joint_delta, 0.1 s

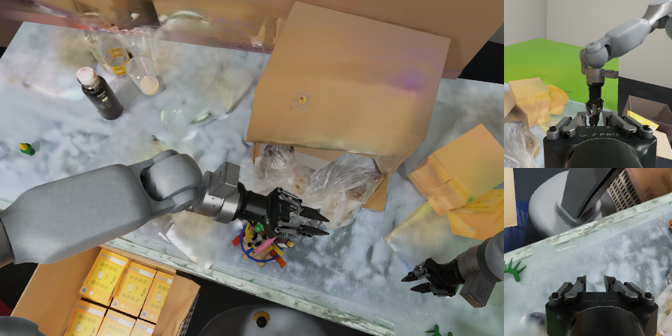R joints -33 -16 -33 122 -4 34 -52, 201 -352 146, -9 35 -93, 69 70 20, 28. L joints -66 -50 111 -118 -107 -5 39, 298 -105 424, -20 -91 -38, -97 14 18, 25. Camera 151 36 1158, 34 -1 -94, -4 -100 0

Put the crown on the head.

R481444461532395496586501 L552465479553523455547499
